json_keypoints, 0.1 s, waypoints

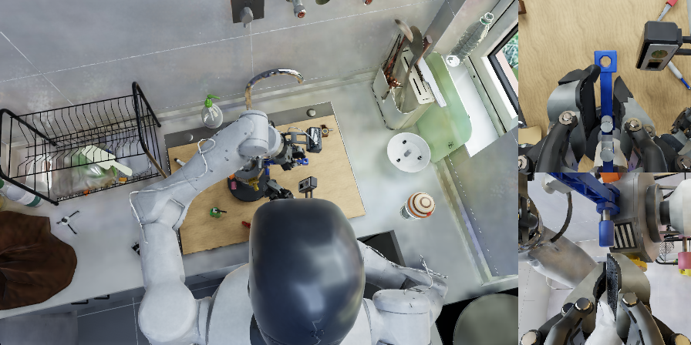R 373 37 199, 69 64 34, -3 50 -87, 0. L 440 -49 207, 3 -52 -85, -100 -2 -2, 10. Camera 50 48 1243, 32 1 -95, 1 -100 -1
{"right": {"points": [290.2, -40.3, 157.7, 372.9, 31.5, 207.8, 372.4, 41.5, 190.4]}, "left": {"points": [436.7, 13.0, 309.1, 424.8, -49.7, 206.3, 455.0, -49.1, 206.9]}}

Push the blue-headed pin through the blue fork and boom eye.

{"right": {"points": [306.2, -39.6, 157.9, 388.8, 32.0, 208.4, 388.4, 41.9, 191.1]}, "left": {"points": [437.8, 12.6, 309.5, 426.2, -49.6, 206.6, 453.5, -49.1, 206.8]}}
